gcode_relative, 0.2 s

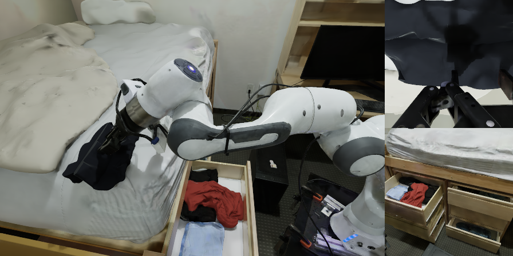R 781 477 75, 62 38 -69, -52 85 0, 54. Camera 340 667 484, 43 -62 -65, -82 -57 0

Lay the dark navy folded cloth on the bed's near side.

G91 G1 X-1.0 Y-1.0 Z1.8 A0.0 B0.0 C0.0 S70.4
